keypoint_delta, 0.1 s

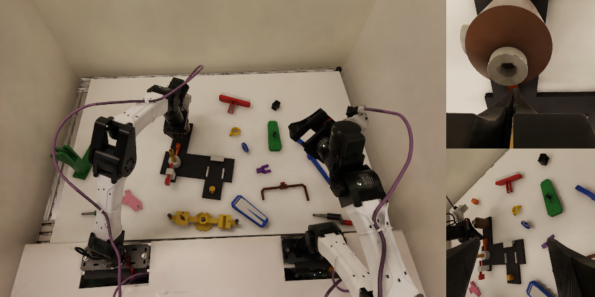R 218 668 439, -8 41 91, 76 62 -21, 82. L -173 902 572, 6 98 18, 99 -3 -14, 0. Camera 945, -1 86 51, 100 1 0

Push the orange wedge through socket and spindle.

R500500500500500500500500500 L499501474491504477492503477
